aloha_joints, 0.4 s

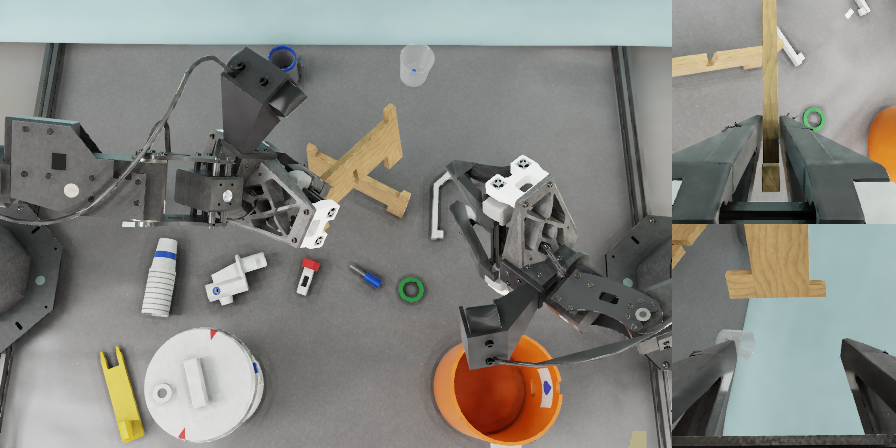R joints 25 -17 44 -73 62 22, 55 -127 248, 66 61 -43, 39 21 90, 55. L joints 2 -5 20 28 37 -70, 70 12 218, 30 -62 -73, -64 -70 33, 8. Camera -145 -12 810, 28 1 -96, 2 -100 0
[0.027, -0.093, 0.350, 0.490, 0.650, -1.217, 0.12, 0.436, -0.297, 0.768, -1.282, 1.089, 0.381, 0.84]

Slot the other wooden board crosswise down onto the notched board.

[-0.059, 0.173, 0.234, 0.847, 0.886, -1.569, 0.00, 0.436, -0.301, 0.786, -1.281, 1.089, 0.385, 0.83]
